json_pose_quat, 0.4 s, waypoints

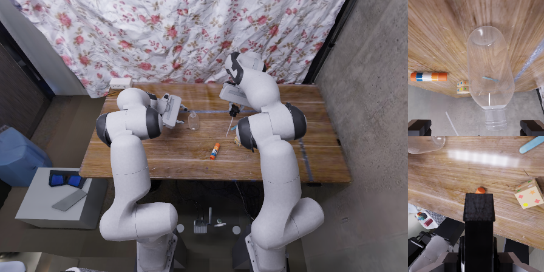R 573 -119 242, -61 30 -73, 1 -92 -39, 30. L 623 155 134, -11 -92 -38, 99 -15 8, 76. Camera -181 22 1128, 56 1 -83, 1 -100 -1
{"right": {"position": [0.573, -0.119, 0.242], "rotation": [0.185, -0.928, -0.068, 0.316], "gripper": 0.030}, "left": {"position": [0.623, 0.155, 0.134], "rotation": [0.386, 0.643, 0.527, -0.399], "gripper": 0.076}}

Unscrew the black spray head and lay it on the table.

{"right": {"position": [0.558, -0.161, 0.217], "rotation": [0.233, -0.897, 0.044, 0.374], "gripper": 0.019}, "left": {"position": [0.590, 0.152, 0.165], "rotation": [0.342, 0.707, 0.514, -0.344], "gripper": 0.077}}
